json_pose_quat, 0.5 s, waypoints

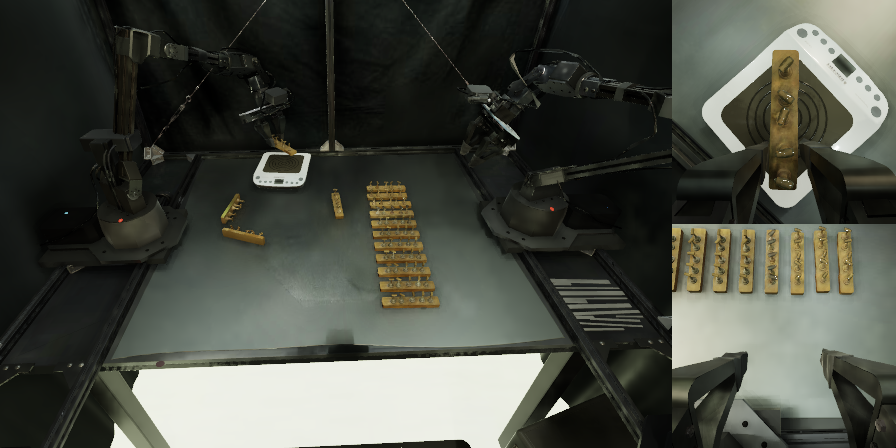R 95 -322 161, 1 57 -82, 100 -1 1, 54. L 334 167 95, -31 -30 -90, -67 74 -2, 22. Camera -696 24 588, 79 -3 -62, -4 -100 -1
{"right": {"position": [0.095, -0.322, 0.161], "rotation": [0.209, -0.676, -0.672, -0.217], "gripper": 0.054}, "left": {"position": [0.334, 0.167, 0.095], "rotation": [0.206, 0.348, -0.910, 0.087], "gripper": 0.022}}

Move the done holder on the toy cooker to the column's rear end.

{"left": {"position": [0.275, -0.020, 0.079], "rotation": [0.181, 0.571, -0.788, 0.138], "gripper": 0.000}}
